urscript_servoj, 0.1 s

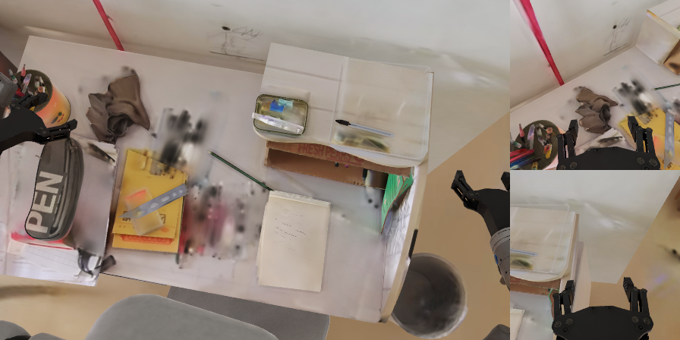R joints -7 17 23 -116 -9 54 47, 464 -328 242, 79 21 -58, 26 -96 1, 72. L joints 30 31 -45 -110 -14 37 -60, 359 426 223, 74 -34 -58, -39 -92 3, 72. Camera 140 -21 1105, 24 8 -97, 30 -95 0
servoj([-0.1230, 0.2886, 0.3935, -2.0308, -0.1536, 0.9449, 0.8185]) # right
rq_move(0) # right
servoj([0.5235, 0.5443, -0.7806, -1.9266, -0.2397, 0.6451, -1.0423]) # left
rq_move(0) # left

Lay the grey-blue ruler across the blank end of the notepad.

servoj([0.5242, 0.5741, -0.7720, -1.9314, -0.2447, 0.7014, -1.0621]) # left
rq_move(19) # left
